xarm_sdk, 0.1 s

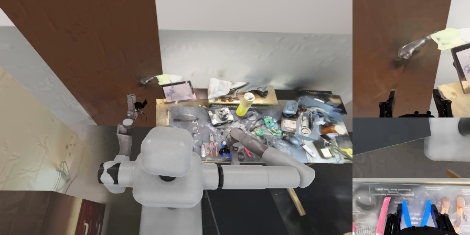R 229 -341 28, -2 -1 -100, -2 100 -1, 51. L 567 236 108, 94 -14 -31, -15 -99 0, 70. Camera -164 -32 1217, 48 1 -88, 3 -100 0
right.set_servo_cartesian([229.4, -341.0, 27.7, -179.5, -1.0, -178.8])
right.set_gripper_position(621)
left.set_servo_cartesian([567.3, 235.8, 107.6, 179.7, -72.2, -8.2])
left.set_gripper_position(850)

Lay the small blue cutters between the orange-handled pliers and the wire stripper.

right.set_servo_cartesian([226.7, -342.1, 16.1, -179.1, -1.2, -178.8])
right.set_gripper_position(779)
